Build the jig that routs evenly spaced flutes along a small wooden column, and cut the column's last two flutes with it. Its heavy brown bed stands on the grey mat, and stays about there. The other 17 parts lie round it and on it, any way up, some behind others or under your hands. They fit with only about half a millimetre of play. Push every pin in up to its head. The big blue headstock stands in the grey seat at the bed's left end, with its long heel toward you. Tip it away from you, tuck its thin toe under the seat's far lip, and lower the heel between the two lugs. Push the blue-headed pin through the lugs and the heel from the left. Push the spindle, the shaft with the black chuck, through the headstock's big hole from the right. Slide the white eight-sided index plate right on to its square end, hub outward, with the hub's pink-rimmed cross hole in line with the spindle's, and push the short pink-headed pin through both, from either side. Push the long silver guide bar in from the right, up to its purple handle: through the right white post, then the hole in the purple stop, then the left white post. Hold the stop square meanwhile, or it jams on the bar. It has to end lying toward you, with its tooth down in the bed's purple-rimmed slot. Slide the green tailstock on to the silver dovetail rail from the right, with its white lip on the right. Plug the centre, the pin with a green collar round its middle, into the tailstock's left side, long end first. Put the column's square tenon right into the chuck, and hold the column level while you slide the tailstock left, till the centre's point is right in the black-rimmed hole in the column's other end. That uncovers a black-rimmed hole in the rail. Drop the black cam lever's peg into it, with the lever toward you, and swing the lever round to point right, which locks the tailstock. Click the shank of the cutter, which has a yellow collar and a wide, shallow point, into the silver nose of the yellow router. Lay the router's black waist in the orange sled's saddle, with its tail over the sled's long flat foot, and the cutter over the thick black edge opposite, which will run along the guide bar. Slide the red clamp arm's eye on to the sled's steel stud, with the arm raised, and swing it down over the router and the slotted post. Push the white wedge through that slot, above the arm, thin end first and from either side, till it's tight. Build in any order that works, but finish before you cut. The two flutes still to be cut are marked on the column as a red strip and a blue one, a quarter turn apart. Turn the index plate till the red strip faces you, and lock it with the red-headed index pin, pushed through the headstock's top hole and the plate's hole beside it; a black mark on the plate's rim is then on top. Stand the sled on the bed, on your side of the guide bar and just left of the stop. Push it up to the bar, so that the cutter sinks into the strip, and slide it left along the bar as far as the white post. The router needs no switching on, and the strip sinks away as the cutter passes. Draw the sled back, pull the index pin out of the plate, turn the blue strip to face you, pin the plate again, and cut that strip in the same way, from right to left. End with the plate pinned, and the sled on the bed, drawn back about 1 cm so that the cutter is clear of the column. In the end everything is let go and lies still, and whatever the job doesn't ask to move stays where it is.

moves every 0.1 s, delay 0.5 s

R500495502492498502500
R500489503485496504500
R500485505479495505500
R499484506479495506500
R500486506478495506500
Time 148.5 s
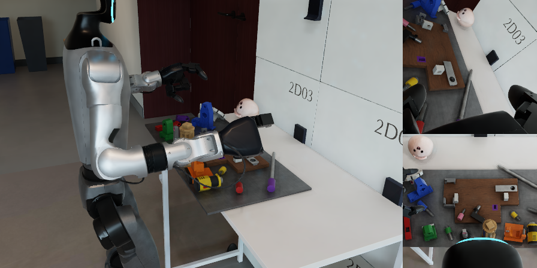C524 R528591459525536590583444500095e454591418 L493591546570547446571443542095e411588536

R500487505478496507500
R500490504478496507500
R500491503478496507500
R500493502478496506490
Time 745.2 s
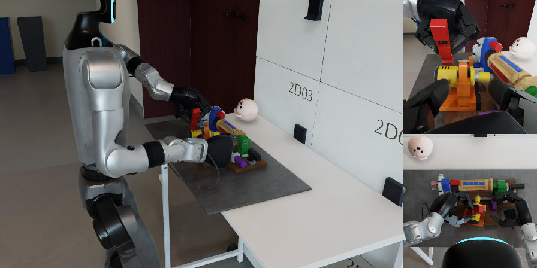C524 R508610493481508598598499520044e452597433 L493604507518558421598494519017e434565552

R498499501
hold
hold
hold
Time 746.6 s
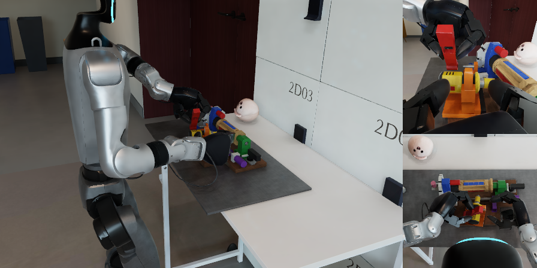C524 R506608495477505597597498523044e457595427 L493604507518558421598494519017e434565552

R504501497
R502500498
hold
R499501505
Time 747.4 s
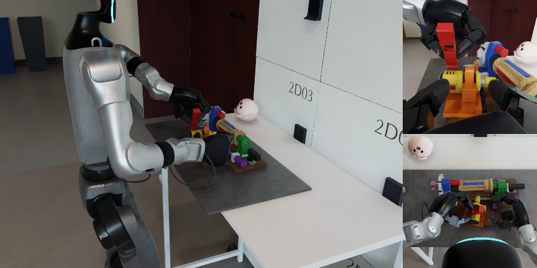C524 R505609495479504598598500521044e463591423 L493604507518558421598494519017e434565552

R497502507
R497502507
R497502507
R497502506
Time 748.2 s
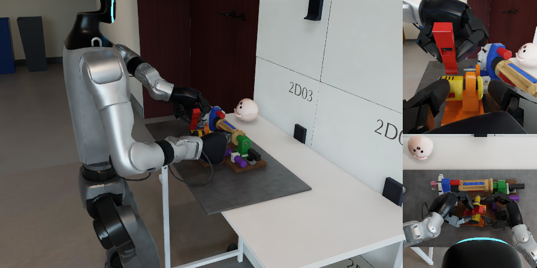C524 R504609500479503598598500521044e463592426 L493604507518558421598494519017e434565552

R499500501499499499492
hold
hold
hold
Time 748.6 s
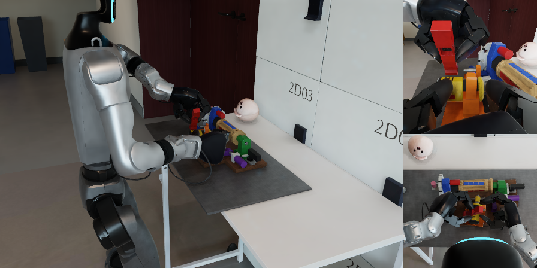C524 R504610501479504598598500521036e463593427 L493604507518558421598494519017e434565552

hold
R500500500500500500474
R500500500500500500474
R500500500500500500483
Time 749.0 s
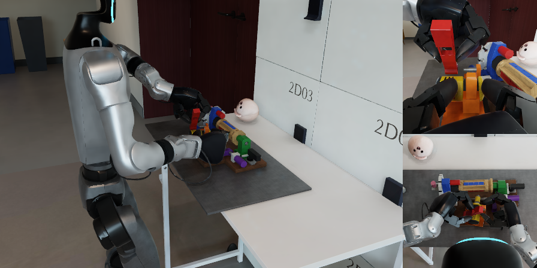C524 R503610501479505598598500521027e463593427 L493604507518558421598494519017e434565552

R500500500500500500492
R500500500500500500492
R500500500500500500492
hold
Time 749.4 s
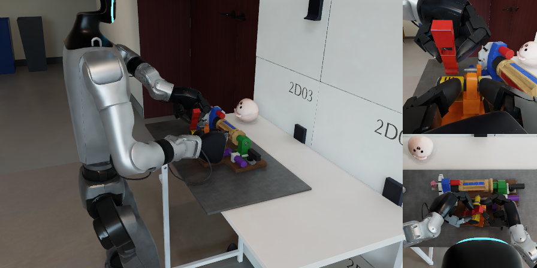C524 R503610501479505598598500521015e463593427 L493604507518558421598494519017e434565552

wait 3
L502500500501504498490
L504500501502508497490
L505500501502507497490
L505500500501504498490
L503499500
L502498500
L502498500
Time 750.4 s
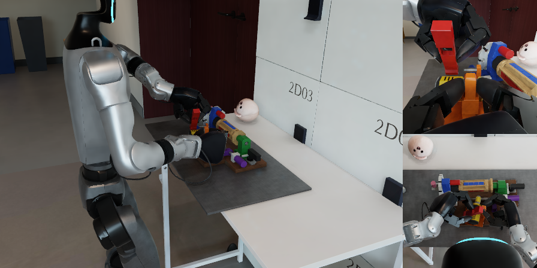C524 R503610501479505598598500521011e463593427 L494604507517559421598494517017e434565552

L502499499
L502500500
L502500500
L502500502
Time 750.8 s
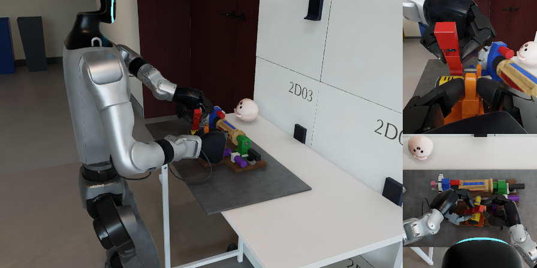C524 R503610501479505598598500521011e463593427 L495605507514559421599492512017e435565552

L502500502
L502499502
L502498502
L502498501
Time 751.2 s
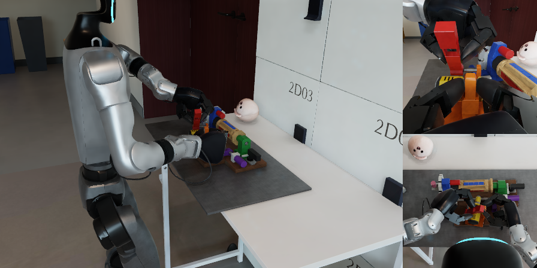C524 R503610501479505598598500521011e463593427 L495605507514559421599492512017e436565552

L502497500
L503498500
L503498499
L504498500
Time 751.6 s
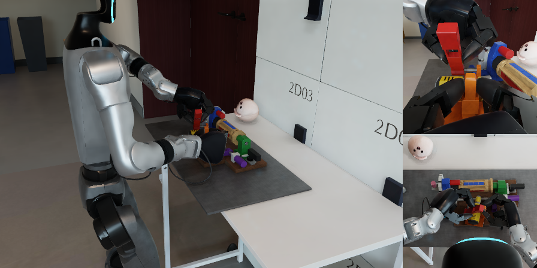C524 R503610501479505598598500521011e463593427 L495605507514559420599492512017e436565552

L505499502
L504499502
L503499502
L502499502
L502499502
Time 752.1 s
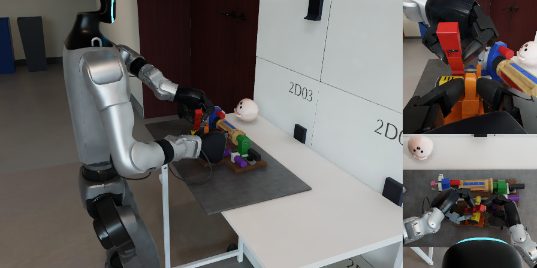C524 R503610501479505598598500521011e463593427 L496605507514559421599492511017e436565552

L502499502
L501499502
hold
hold
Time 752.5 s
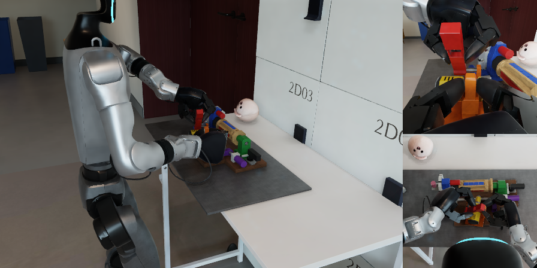C524 R503610501479505598598499521011e463593427 L496605507514559420599492511017e436565552

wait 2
L502500501502500500490
L504500501504500501490
L505500501502500500490
L504500501498500500490
L504500501495500499490
L504500502494500499490
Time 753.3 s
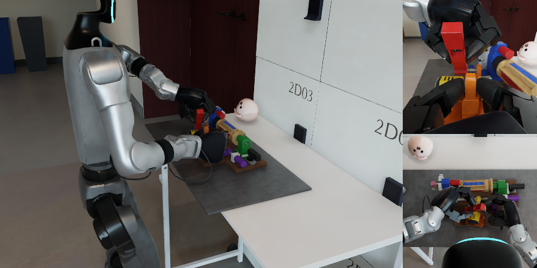C524 R503610501479505598598500521011e463593427 L497604507514559421599492511017e437565552

L505500501497499499490
L505501500501499500490
L504501500504499501490
L504501499505500501490
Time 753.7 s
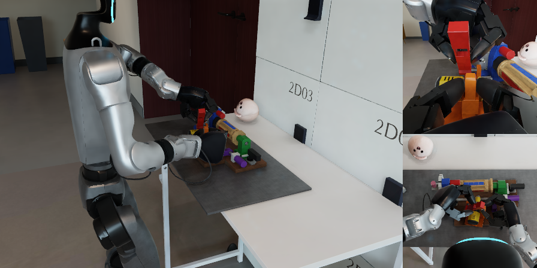C524 R503610501479505598598500522011e463593427 L498604508514560421599492511017e438565551

L503501500502500501490
L503501501498500500490
L502500501
hold
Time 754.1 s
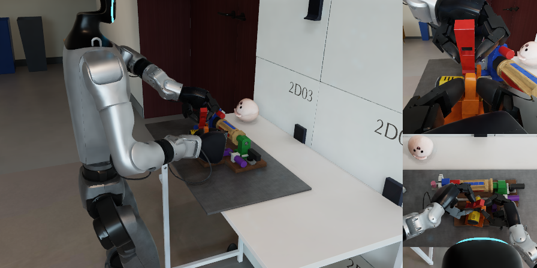C524 R503610501479505598598500521011e463593427 L500604508514558420599491511017e438566551

hold
hold
L501501498507499501490
L501503497515499503490
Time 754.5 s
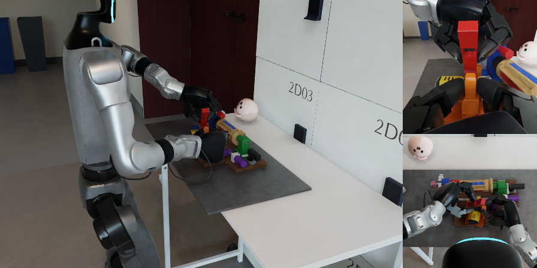C524 R504610501479505598598499521011e463593427 L500604508513560421599492511017e439565551

L501504497521499505490
L500505497522499505490
L500505497523499504490
L499506497523500504490
L499504499516500503490
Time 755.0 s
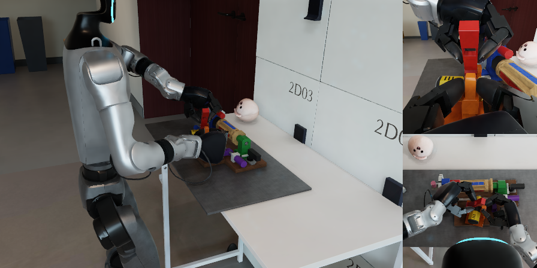C524 R504610501479505598598499521011e463593427 L501604508513562423599493511017e440565550

L499503500508500501490
L499501501
hold
hold
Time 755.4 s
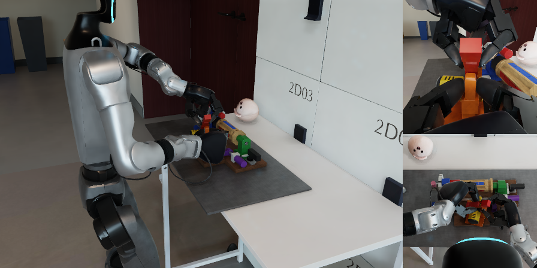C524 R504610501480505598598499520011e463593427 L501606506510580441599495510017e446563548

L499502500505501501490
L499503499509501502490
L499503499512500502490
L500503500512500502490
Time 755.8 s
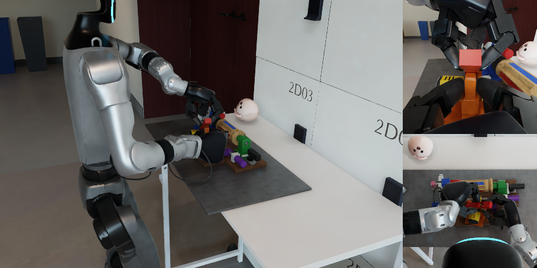C524 R504610501479505598598499521011e463593427 L501606506509585448599496510017e450562547

L500503500512500502490
L500504500513500503490
L500503500509500502490
L500502500505500501490
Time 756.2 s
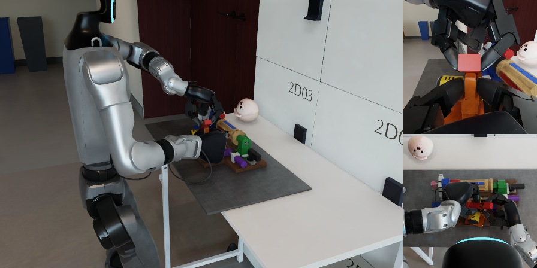C524 R504610501479505598598499521011e463593427 L501607506507589455600496509017e452562545

hold
hold
hold
hold
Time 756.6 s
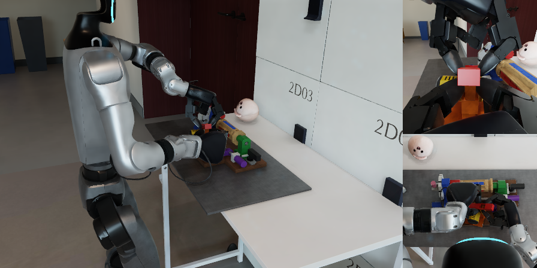C524 R504610501479505598598499521011e463593427 L501608506505594466600497508017e455562542

R500500500500500500528
R500500500500500500528
R500500500500500500523
R502500499500501500516
